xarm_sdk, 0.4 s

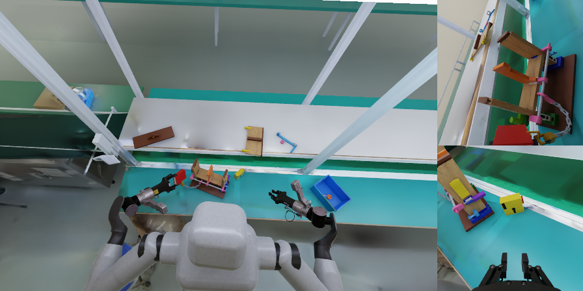R 300 -298 165, 54 66 -53, 61 -74 -28, 21. L 325 255 208, 64 -68 -35, -57 -11 -82, 56. Camera 12 8 1196, 49 1 -87, 6 -100 2
right.set_servo_cartesian([299.9, -297.7, 164.9, -151.6, -53.3, 16.4])
right.set_gripper_position(255)
left.set_servo_cartesian([324.8, 254.7, 207.9, -113.3, -27.1, -125.9])
left.set_gripper_position(672)

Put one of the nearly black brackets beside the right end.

right.set_servo_cartesian([277.6, -357.2, 162.9, -163.7, -49.6, 25.0])
right.set_gripper_position(251)
left.set_servo_cartesian([324.7, 254.6, 207.8, -113.3, -27.1, -125.8])
left.set_gripper_position(182)
